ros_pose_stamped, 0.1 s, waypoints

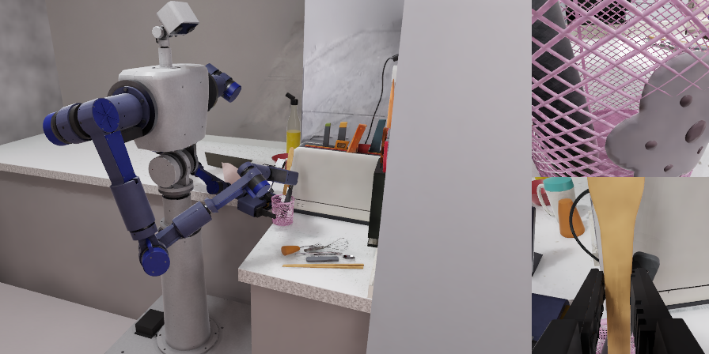R 363 151 177, 17 91 -37, 98 -18 0, 12. L 344 144 37, 94 -34 -8, -34 -94 1, 81. Camera 756 -1148 670, -32 88 -34, 94 34 0
right_pose: {position: {x: 0.3628, y: 0.1511, z: 0.1765}, orientation: {x: -0.637, y: -0.527, z: -0.431, w: 0.360}}
right_gripper: {position: 0.0120}
left_pose: {position: {x: 0.3438, y: 0.1445, z: 0.0367}, orientation: {x: 0.723, y: -0.125, z: 0.668, w: 0.120}}
left_gripper: {position: 0.0812}

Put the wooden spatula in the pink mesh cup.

right_pose: {position: {x: 0.3609, y: 0.1540, z: 0.1773}, orientation: {x: -0.636, y: -0.526, z: -0.433, w: 0.363}}
right_gripper: {position: 0.0079}
left_pose: {position: {x: 0.3429, y: 0.1448, z: 0.0371}, orientation: {x: 0.724, y: -0.131, z: 0.666, w: 0.120}}
left_gripper: {position: 0.0741}
